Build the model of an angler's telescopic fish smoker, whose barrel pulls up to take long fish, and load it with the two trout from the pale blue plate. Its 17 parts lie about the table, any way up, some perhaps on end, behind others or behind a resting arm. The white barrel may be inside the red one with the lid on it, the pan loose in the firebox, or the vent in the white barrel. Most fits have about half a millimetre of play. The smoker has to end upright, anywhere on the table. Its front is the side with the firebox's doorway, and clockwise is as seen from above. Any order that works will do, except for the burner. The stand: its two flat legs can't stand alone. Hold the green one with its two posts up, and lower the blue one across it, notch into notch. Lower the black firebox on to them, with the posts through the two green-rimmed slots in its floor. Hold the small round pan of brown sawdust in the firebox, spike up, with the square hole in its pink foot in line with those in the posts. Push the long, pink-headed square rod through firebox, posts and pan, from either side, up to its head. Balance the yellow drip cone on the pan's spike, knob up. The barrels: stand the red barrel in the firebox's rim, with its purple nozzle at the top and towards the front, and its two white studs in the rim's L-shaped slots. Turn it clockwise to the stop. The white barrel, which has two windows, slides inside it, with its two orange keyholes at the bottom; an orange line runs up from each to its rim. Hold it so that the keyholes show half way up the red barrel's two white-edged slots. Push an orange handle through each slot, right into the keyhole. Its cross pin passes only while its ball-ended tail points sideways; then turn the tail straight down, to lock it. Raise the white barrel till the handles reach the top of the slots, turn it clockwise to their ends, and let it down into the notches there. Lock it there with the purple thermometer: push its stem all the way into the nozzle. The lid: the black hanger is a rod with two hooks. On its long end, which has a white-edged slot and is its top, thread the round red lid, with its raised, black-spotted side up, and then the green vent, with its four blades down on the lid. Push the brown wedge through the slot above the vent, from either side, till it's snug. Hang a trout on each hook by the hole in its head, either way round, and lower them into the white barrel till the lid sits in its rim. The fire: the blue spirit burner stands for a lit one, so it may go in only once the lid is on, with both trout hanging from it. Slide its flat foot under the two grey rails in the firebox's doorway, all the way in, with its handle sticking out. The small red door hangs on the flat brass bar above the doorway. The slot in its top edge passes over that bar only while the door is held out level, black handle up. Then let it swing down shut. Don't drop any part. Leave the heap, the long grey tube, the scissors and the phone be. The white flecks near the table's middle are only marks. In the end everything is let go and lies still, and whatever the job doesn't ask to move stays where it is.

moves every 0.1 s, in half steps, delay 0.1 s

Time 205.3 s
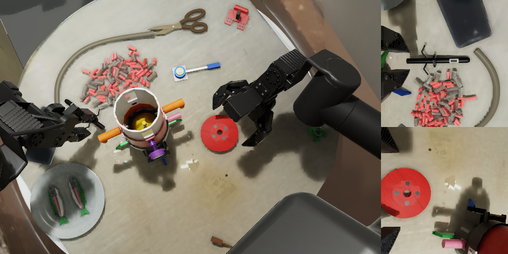C578 R522744301460586469439500580109e614678264 L440738302528594521554467578029e428645215

L500508500
hold
hold
hold
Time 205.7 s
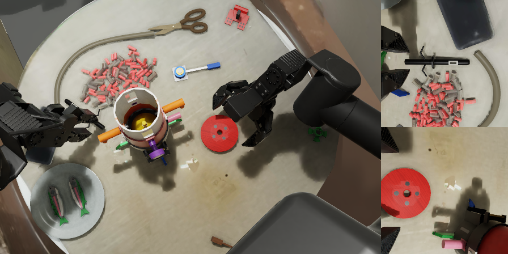C578 R522744301460586469439500579109e614678264 L440739302528594521553466578029e430646217

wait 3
R493514496 L504516504
R487526491 L509530509
R489524490 L509526504
R491520491 L505522503
R492520494 L503520504
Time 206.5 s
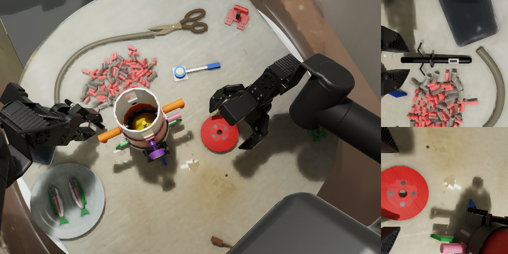C578 R520749299460587470439500580109e612679263 L442743304528593522553466578029e432647219

R493520492 L506520501
R494516495 L504516502
R494514495 L502514501
R496510496 L502510501
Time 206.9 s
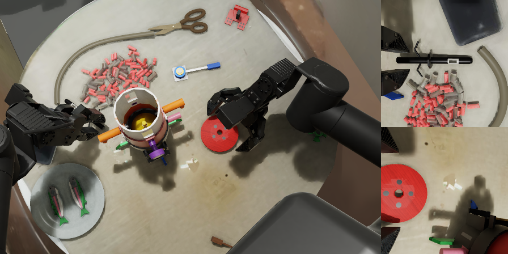C578 R518752298460586469439500579109e611679263 L443747304528593521553466578029e435648221

R496510496 L502510501
R496512496 L504512502
R494512495 L502512501
R497506496500500500460 L500508500500500500470
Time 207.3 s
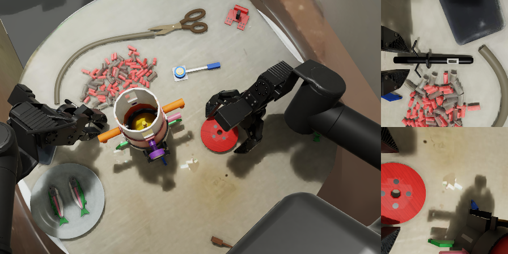C578 R518754297460586469439500579109e610680263 L444749305528593521553466578029e436649223

R498502499500500500460 L498502499500500500470
R500502500500500500460 L498502499500500500479
R500502500500500500460 L498500499500500500489
R498502499500500500460 L498500499500500500489
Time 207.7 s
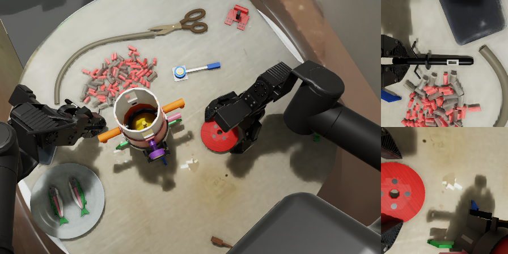C578 R517754297460586469439500579096e610680263 L444749305529593522552466578011e436649223

R500502500500500500460 L498500499500500500489
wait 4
L498486499
L500472500
L494446508505500503490
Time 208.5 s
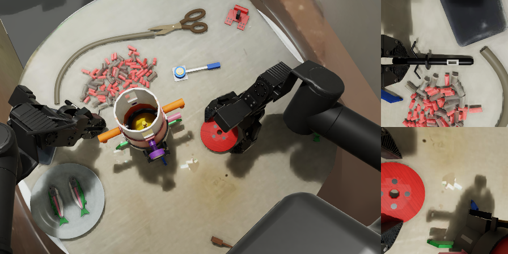C578 R517754297460586469439500579096e610680263 L444747303529593521553466578011e434648221

L490428515508500506490
L491448513507500504490
L489450517514500507490
L477440515521498515490
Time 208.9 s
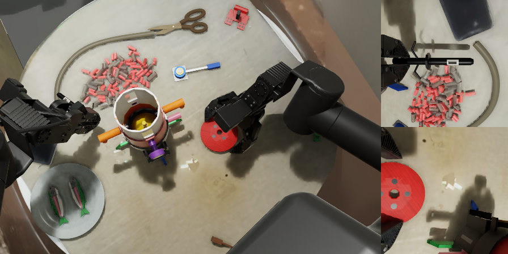C578 R517754297460586469439500579096e610680263 L441737306524593526554464576011e428645214

L479442514520498514490
L487440509521500517490
L483432507524498523490e479504431
L489430499528496525490e481510421
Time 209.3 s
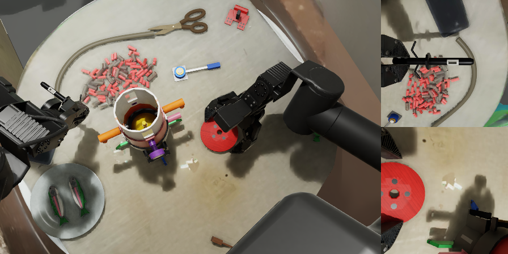C578 R517754297460586469439500579096e610680263 L435723308507590544559461571011e422644200

L502436492528496525490
L510444476524496528490
L516448468522496527490
L530456454521496526490
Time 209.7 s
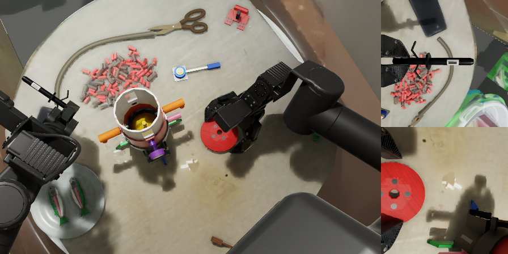C578 R517754297460586469439500579096e610680263 L435711303487580559565462566011e420645186

L537462445518496527490
L534482459511498514490
R501492498 L536488460510500512490
R501482498 L532484449511498519490
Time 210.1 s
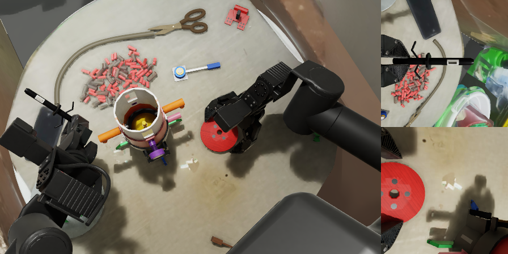C578 R517754297460586469439500580096e610680263 L439706296475572565568465564011e421647177

R498476499 L544490444507498517490e518528460
R492462494504502502490 L547496445509498518490e523534462
R487446485506502501490 L548498444512500517490
R485450481 L544506448507502513490
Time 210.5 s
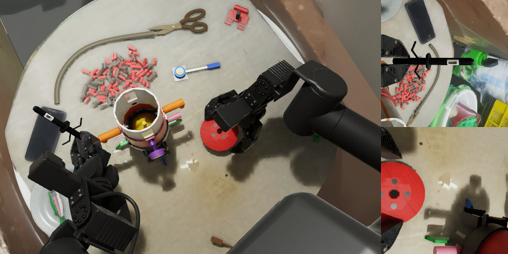C578 R516745296460587472440498580096e611680261 L449704284464561571573472562011e425653170

R479452474504502502490 L535512457505500512490
R474446467 L532512462508500515490
R468438457503500504490 L539518462508502515490
R469438464502498505490 L536524464508502515490
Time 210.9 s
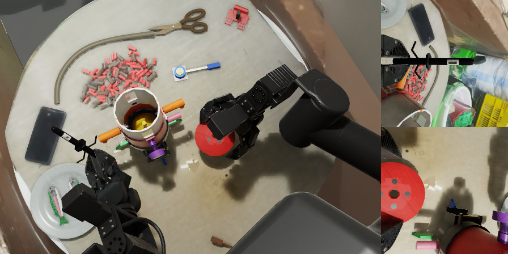C578 R512736291459588475442496581096e610681259 L454705277458552574577476560011e429657166

R470436462499496506490 L530530466510500516490e538538474
R470436467499496506490 L530532468510500516490e540540473
R470434467496492507490e492498530 L526536470510500516490
R470434467496490507490e492496543 L522536473511500519490
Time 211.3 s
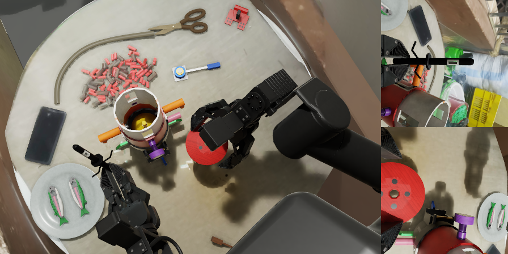C578 R506722283456585471439496579096e607682260 L460710271452537580581483557011e436665162

R471436472497490505490 L522540473511500519490
R467436468497490505490 L522542478513502520490
R464438469499490506490e475498550 L519542480513502520490e552538486
R462438465498488508490e476492562 L517542479511500519490e555538483
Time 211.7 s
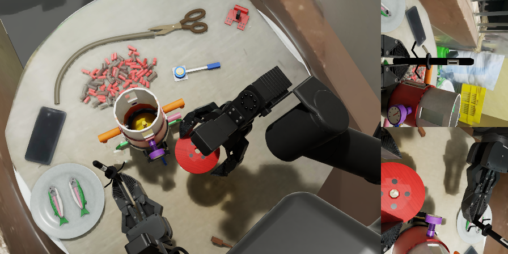C578 R500712278456583467436496576096e603682267 L464716268449522583584489554011e443671161

R462442468500486504490 L513542479511498519490
R458446463500486504490 L512540486513498520490
R453446463502488505490 L511540487513498520490
R449454463503488504490e435486568 L507532490510500516490e552528499
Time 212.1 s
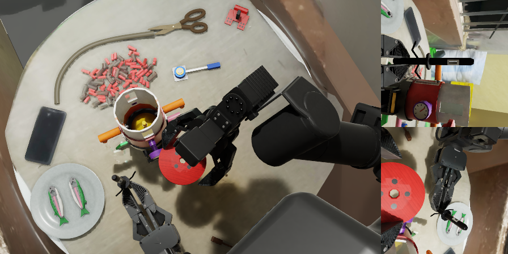C578 R491701270457582462429495570096e592681278 L468724265447505585585497553011e454678161

R441462462504486502490e426478577 L504524493505500512490e545520491
R445468468507486499490 L500520491504498509490
R441480470504488496490 L502510496504498504490
R443490476503492495490 L496504498
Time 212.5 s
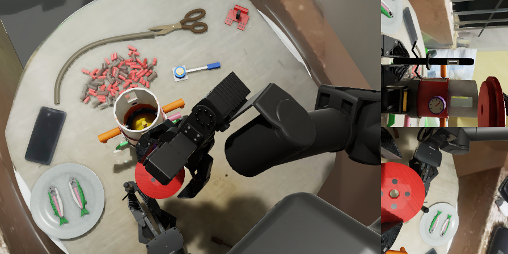C578 R480696264462584461424495565096e578678288 L468728263447500585585501553011e460681161

R451496482503494495490e434470543 L497498501
R462496486503494495490e448466546 L497498501e515500483
R473496496504496496490 L497496501e516502481
R477500493 L495500497
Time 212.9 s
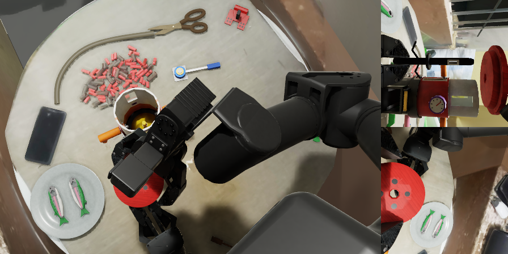C578 R473696261465585461422497563096e567673294 L468728263447500585585500553011e462681160

R481502493499496497490e476478521
R485502495e477472529
R487500504504500497490
R489502499
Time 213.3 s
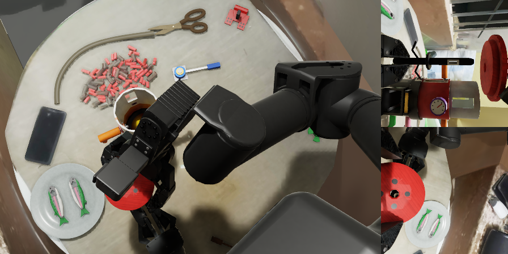C578 R470697261467586461422498562096e563670296 L468728263446500584584500554011e463682159

R488502496500498496490 Le511500487
R488502496e482478518 Le513500487
R491500496e488476523
R498498504
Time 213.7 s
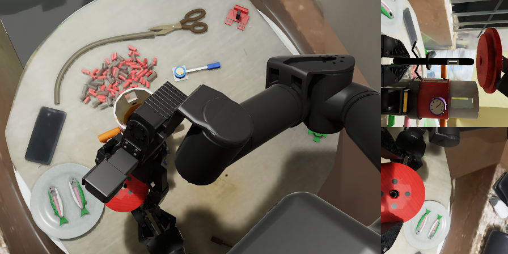C578 R467697260469586460421500562096e560668298 L468728264446500584584500554011e464682158

hold
hold
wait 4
R500504500
R500510500502500501490
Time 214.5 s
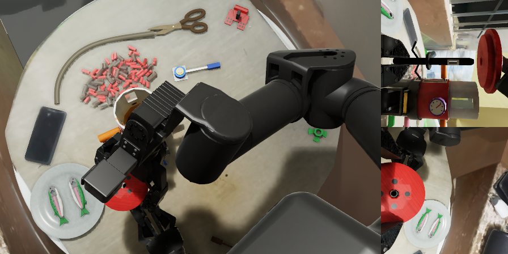C578 R467697260469586461421499561096e560667299 L468728264446500584584500554011e464682158

R502514501
R503514499
R500512500501500503490
R499512502e508496506
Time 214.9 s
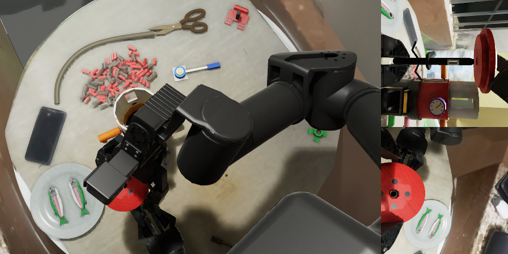C578 R467700260468586461421498561096e561667299 L468728264446500584584500554011e464682158

R502512501e507494508
R501512503
R500514500
R503512499
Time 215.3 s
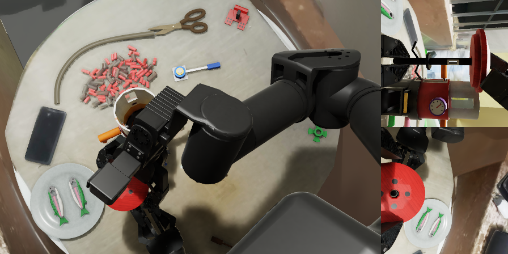C578 R467702260467586462421497561096e563668300 L468728264446500584584500554011e464682158

R503512499
R501512498
R501514498
R501514498
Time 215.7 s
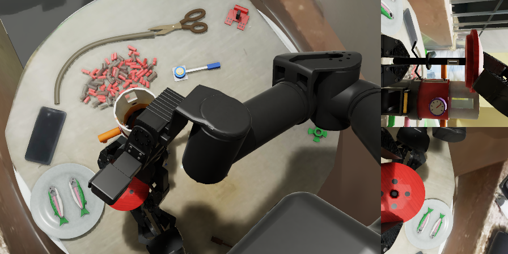C578 R467704260467586462421497561096e564669299 L468728264446500584584500554011e464682158

R501516498
R500514500
R500514500
R500514500
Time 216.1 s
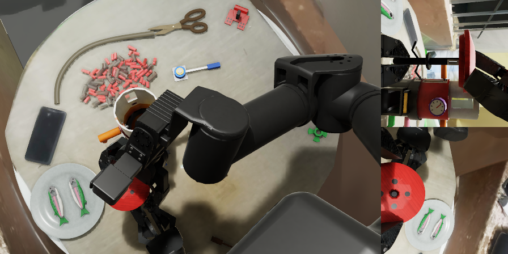C578 R467706260468586462421497561096e565669298 L468728264446500584584500554011e464682158

R500514500
R500514500
R500514500
R500514500
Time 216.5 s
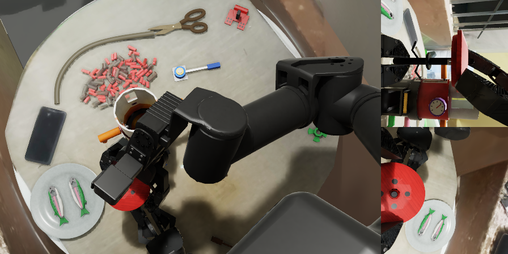C578 R467709260468586462421497561096e565670297 L468728264446500584584500554011e464682158

R500514500
R500514500
R500514500
R500514500
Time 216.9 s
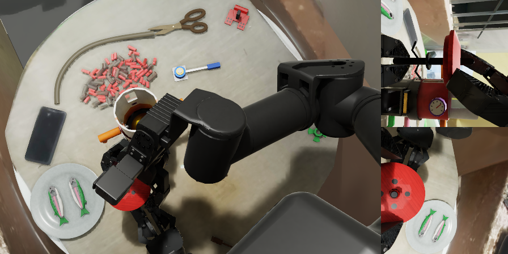C578 R467712260468586462421497561096e566671296 L468728264446500584584500554011e464682158

R500514500
R500514500
R500514500
R500514500
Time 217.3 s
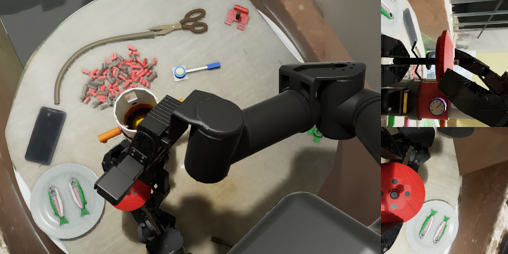C578 R467714260468586462421497561096e567672295 L468728264446500584584500554011e464682158

R500514500
R500514500
R500514500
R500514500
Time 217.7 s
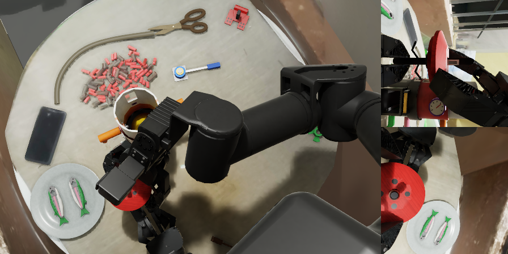C578 R467717260468586462421497561096e568673295 L468728264446500584584500554011e464682158

R500508500
hold
hold
hold
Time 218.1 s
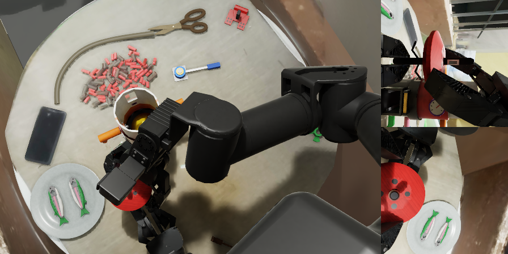C578 R467717260468586462421498561096e568673295 L468728264446500584584500554011e464682158

R500502500498500499514
R500502500498500499513
R500500500501500498511
R501500498501500498507
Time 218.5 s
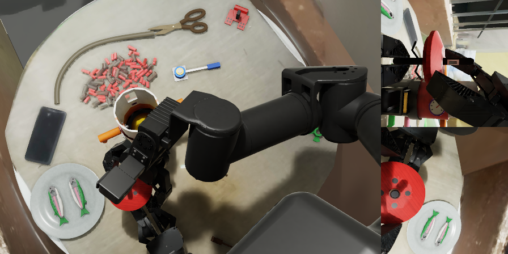C578 R468718260468587461421499561107e568673295 L468728264446500584584500554011e464682158

hold
hold
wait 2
R500484500
R500468500
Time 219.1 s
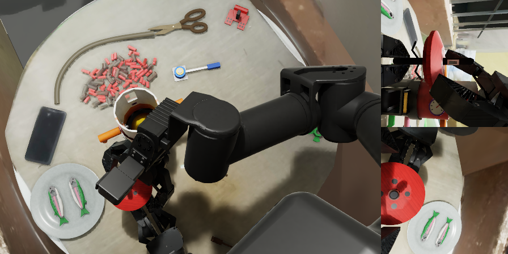C578 R468717260469587461421499561108e567672295 L468728264446500584584500554011e464682158

R496442500
R497426501
R502416505499502506500
R510418512496504509500
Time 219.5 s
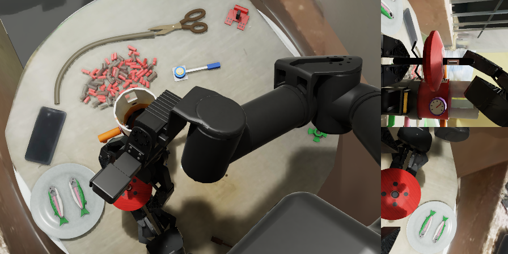C578 R468704260468586461421499562108e567670298 L468728264446500584584500554011e464682158

R536424531487510516460
R558428545482514522460
R567448545481516520460
R562462538484516519460
